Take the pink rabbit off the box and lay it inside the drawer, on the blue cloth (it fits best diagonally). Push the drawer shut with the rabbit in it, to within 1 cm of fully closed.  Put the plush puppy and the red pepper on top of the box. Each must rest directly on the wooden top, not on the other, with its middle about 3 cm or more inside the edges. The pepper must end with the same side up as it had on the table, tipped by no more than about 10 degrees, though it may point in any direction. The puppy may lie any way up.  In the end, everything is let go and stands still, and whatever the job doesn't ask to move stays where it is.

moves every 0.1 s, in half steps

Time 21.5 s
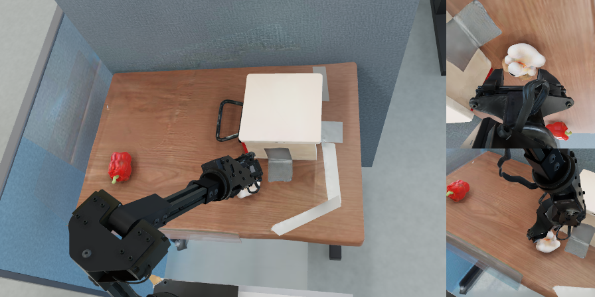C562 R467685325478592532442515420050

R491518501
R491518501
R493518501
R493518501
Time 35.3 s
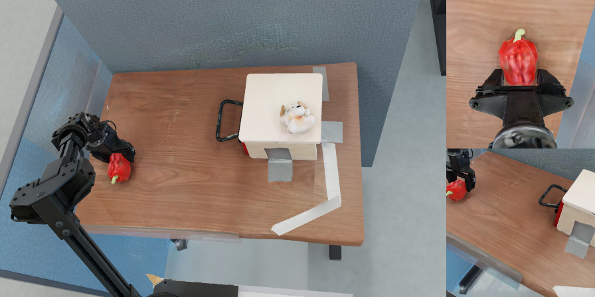C562 R400689343500600500400500507050

R502506494
R502504494
R502504494
R502504496
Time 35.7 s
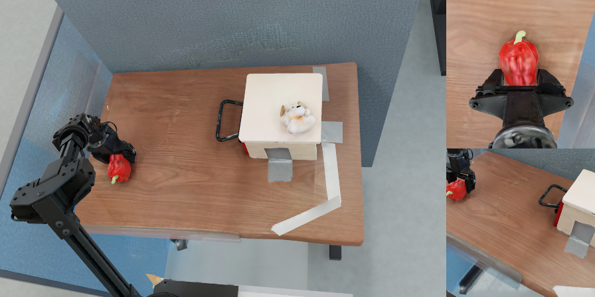C562 R400690343501600500400501507050

hold
hold
R501502498500500500460
R501502498500500500460
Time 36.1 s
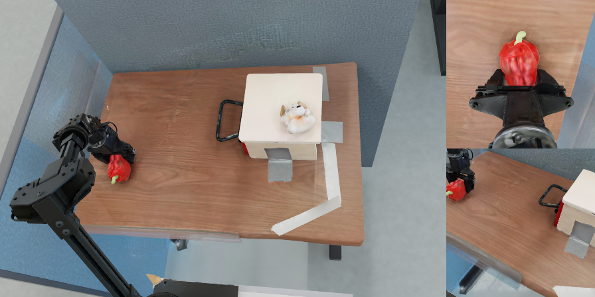C562 R400690342501600499400501507044

R501502498500500500460
R501502498500500500460
R500500500500500500460
R500500500500500500460
R516482504
R529464508
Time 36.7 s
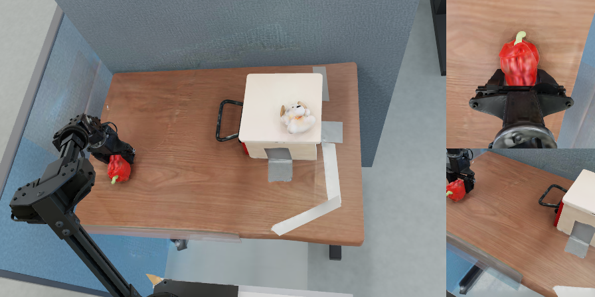C562 R400690342501600500400501507043

R544452508
R551440513501498503490
R557446515
R555454514502498501490
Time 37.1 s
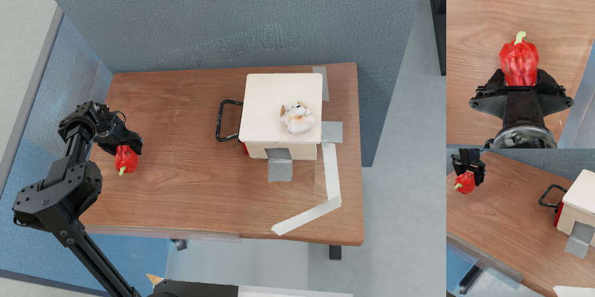C562 R409681344500600499400500504043

R535470510
R516484504
R504490502
R501490503
R502490501
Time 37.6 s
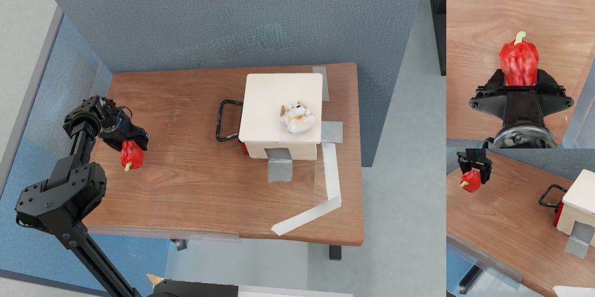C562 R412679344500600499400501504043

R501490503
R501494503
R501496503
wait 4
R517488507
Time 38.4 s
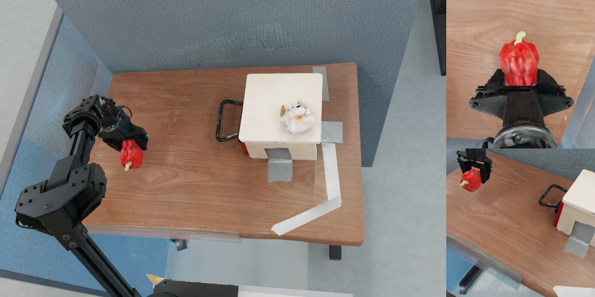C562 R412679344500600499400500503043

R532478511502498501490
R554468516504498502490
R561464519504496500490
R556470517
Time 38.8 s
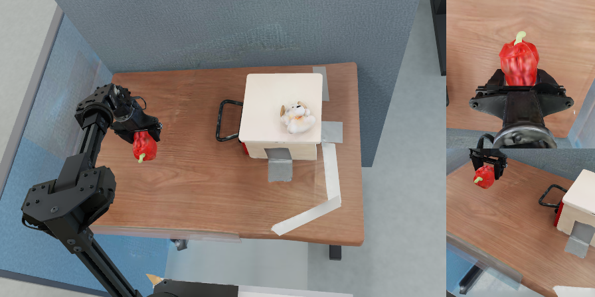C562 R422673346500600499400500499043

R560472517503498499490
R566472514501496498490
R565472516502498501490
R569476516500496500490
